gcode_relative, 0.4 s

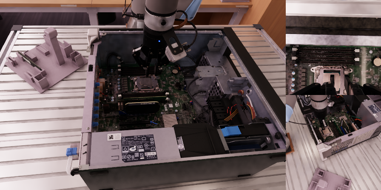R 303 -15 44, 0 0 -100, 1 100 0, 24. Camera 738 -127 483, -60 13 -79, 12 99 7

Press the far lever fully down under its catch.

G91 G1 X18.1 Y-8.3 Z7.2 A0.0 B0.0 C0.0 S23.5
